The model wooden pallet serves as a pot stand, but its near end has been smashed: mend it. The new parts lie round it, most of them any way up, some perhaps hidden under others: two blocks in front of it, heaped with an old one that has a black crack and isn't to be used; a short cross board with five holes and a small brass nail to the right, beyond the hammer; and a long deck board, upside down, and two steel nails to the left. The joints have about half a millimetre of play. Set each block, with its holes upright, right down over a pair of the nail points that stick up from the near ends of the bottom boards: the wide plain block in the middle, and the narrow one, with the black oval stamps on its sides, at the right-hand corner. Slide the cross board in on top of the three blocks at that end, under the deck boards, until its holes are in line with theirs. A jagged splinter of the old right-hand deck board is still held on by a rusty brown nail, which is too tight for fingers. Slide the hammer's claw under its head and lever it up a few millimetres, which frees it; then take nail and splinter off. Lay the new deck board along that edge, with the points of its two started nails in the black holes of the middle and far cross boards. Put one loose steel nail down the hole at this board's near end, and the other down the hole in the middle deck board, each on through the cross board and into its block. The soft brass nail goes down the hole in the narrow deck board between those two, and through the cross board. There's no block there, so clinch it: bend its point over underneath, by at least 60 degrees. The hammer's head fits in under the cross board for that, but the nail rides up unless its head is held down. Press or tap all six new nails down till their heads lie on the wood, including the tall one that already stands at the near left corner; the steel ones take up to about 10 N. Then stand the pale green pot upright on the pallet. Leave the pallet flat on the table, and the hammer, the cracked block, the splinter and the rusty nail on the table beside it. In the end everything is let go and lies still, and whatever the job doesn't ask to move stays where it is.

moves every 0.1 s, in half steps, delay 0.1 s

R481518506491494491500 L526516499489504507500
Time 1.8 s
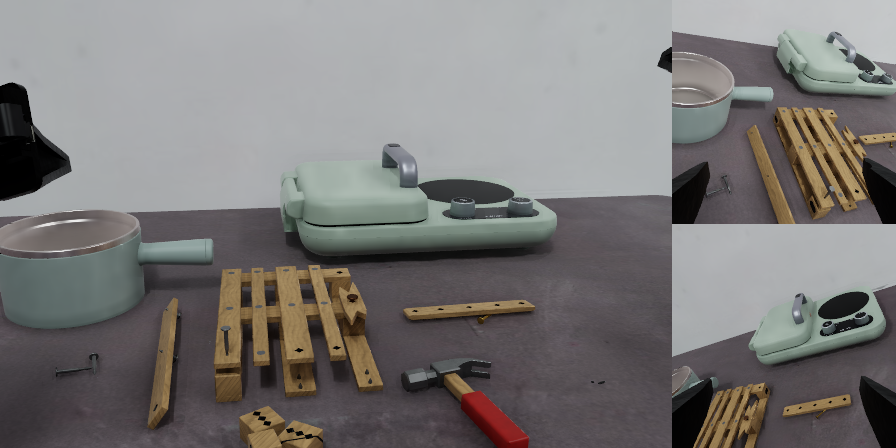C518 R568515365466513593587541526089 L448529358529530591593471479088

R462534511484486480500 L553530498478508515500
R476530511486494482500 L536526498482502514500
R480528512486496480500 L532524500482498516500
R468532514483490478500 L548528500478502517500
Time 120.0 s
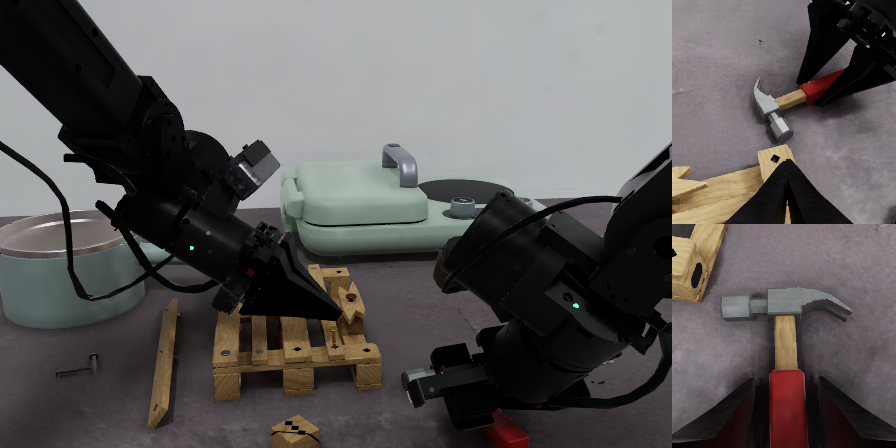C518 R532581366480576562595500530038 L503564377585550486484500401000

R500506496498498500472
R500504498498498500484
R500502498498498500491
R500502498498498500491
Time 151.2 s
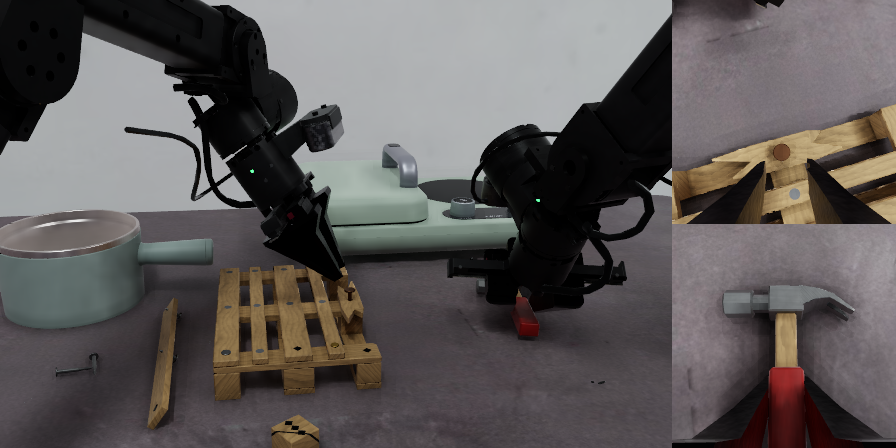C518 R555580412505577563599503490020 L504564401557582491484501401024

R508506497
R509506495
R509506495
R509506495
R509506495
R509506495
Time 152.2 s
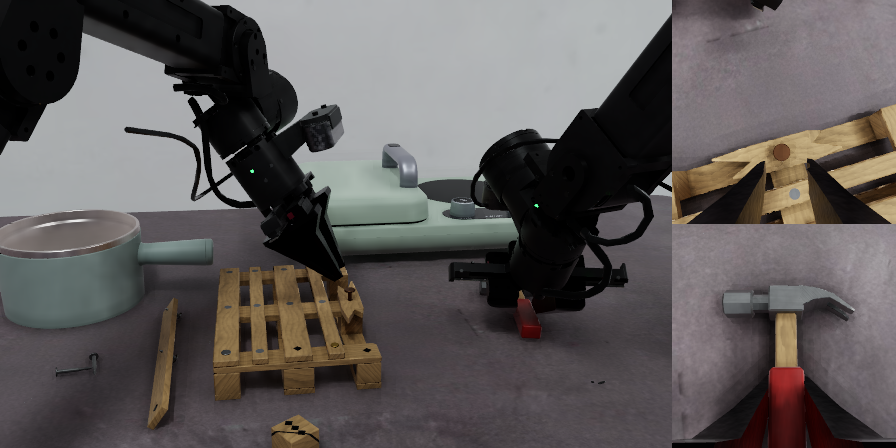C518 R555580412507576564599501488020 L504564401557582491484501401024

R500504496
R500504496
R500502496
R500502496
R500502496
hold
L508514503500498500500
L516528504
L518528504
L516518502
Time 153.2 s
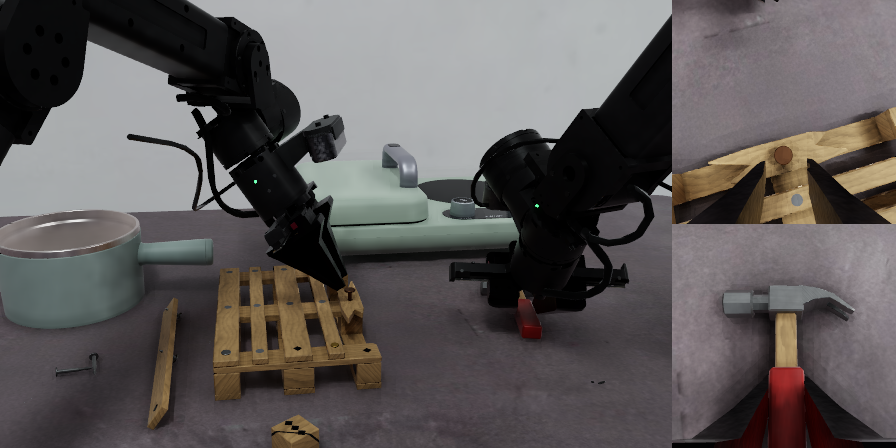C518 R556580412507576564599501488020 L505568401557582491484500401024

L512508503
L505504505
L501502504
hold
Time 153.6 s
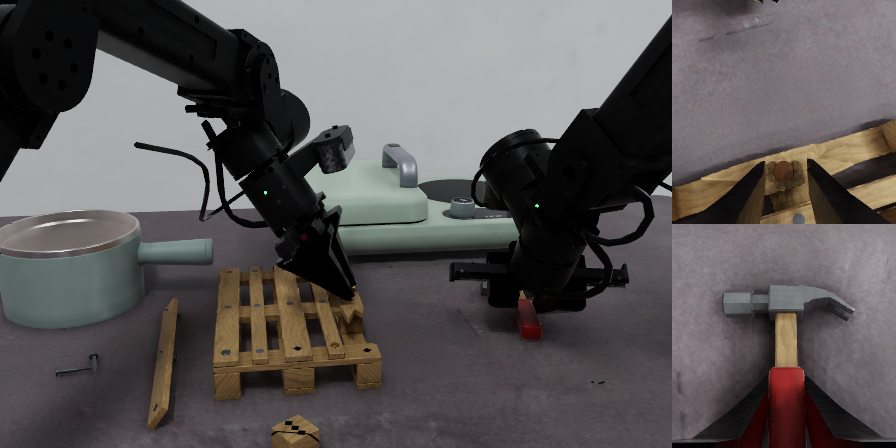C518 R556580412507576564599501488020 L507569401557582491484500401024

L502500502500498502476
L500500502500498502476
L500502502500498502489
L500500502500500500491
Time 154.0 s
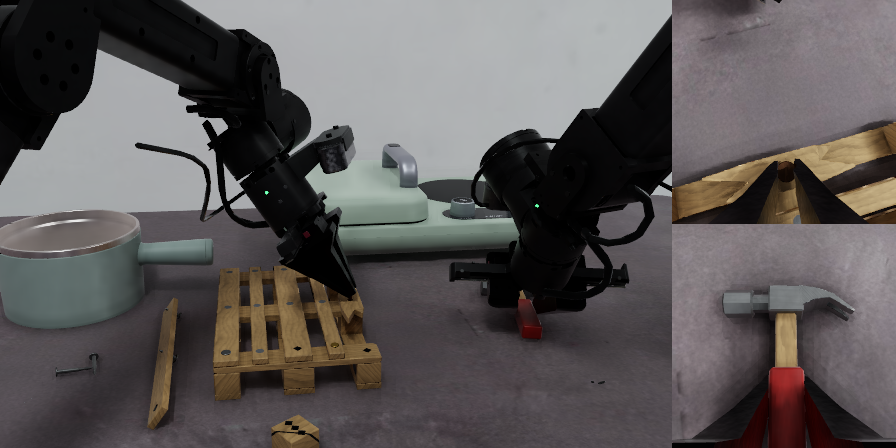C518 R556580412507576564599501488020 L507570401557582491485500401010

L500500502502500500491
L500500502502500500491
L500488502
L500476502
L498466500
L498464500
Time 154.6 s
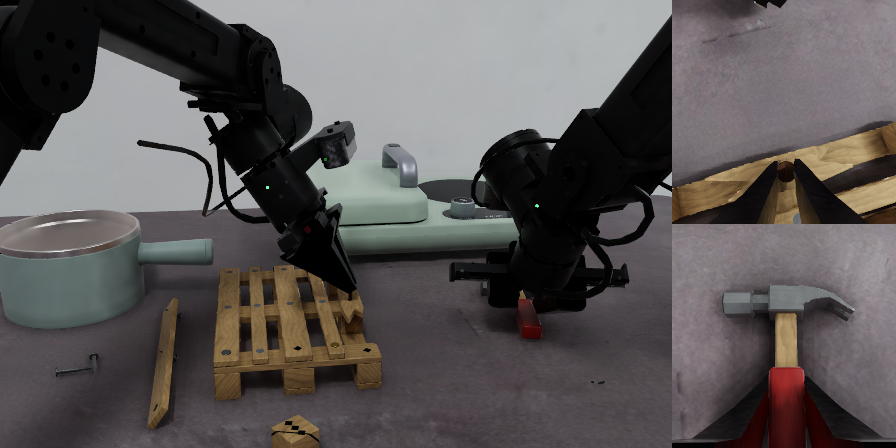C518 R556580412507576564599501488020 L507568401556582491485500401010

L499452488503504506491
L501442478508508513491
L499452462513514524491
L502470450516518530491
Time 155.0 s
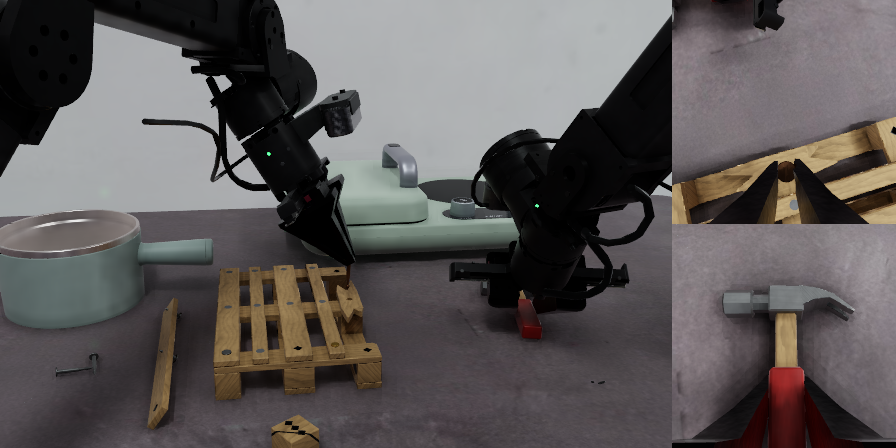C518 R556580412507576564599501488020 L507561401553585493484502401010

L500490448516520532491
L498498449518520532491
L496504453518520532491
L495504455518520532491
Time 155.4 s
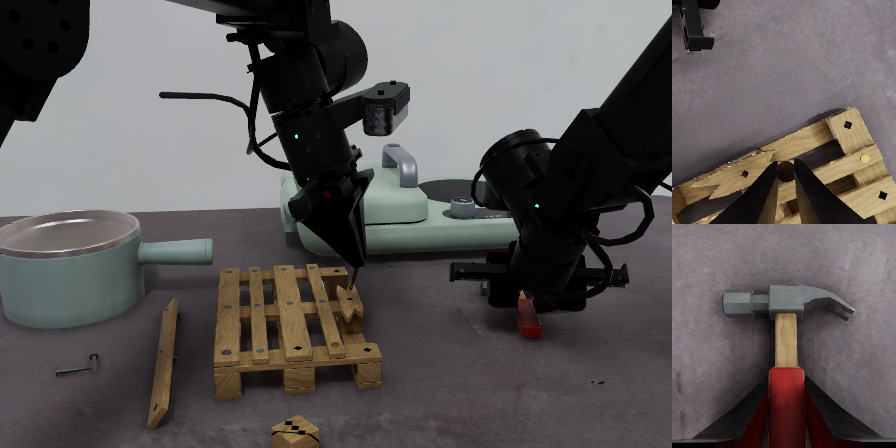C518 R556580412507576564599501488020 L509558390532595498468509406010

L497506455518520532491
L500508454520520533491
L499510456520520533491
L499510458520520531491
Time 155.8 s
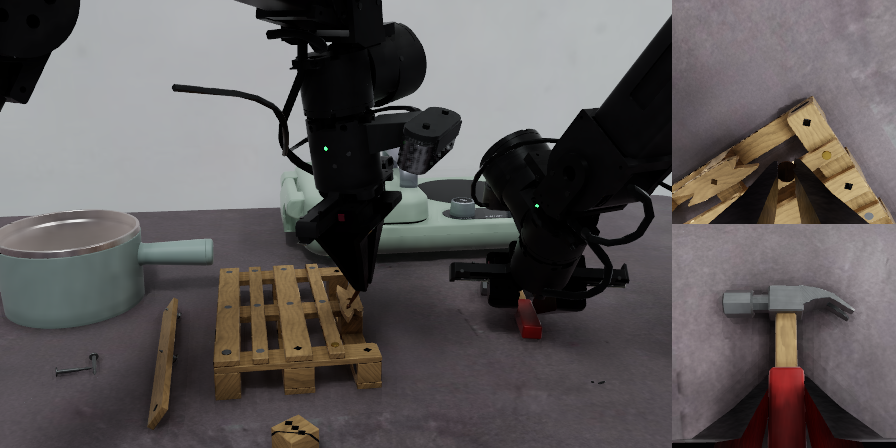C518 R556580412507576564599501488020 L509560381511599507453511413010

R500502500500500500519 L497510457520518531491
R500502500500500500519 L499510458520518533491
R504500502502502498513 L499512458520518533491
R508500503 L497516455518518532491
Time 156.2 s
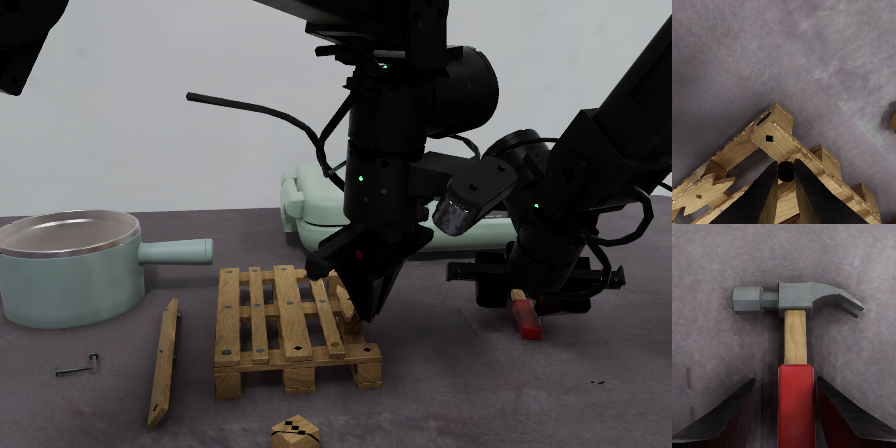C518 R554581412505577564599503489036 L510563372492598519439511422010

R507478493 L497518457518518532491
R504458482 L497520457518518532491
R472450482490496499500 L495530457520518533491
R439452488482492502500 L495538457520518533491
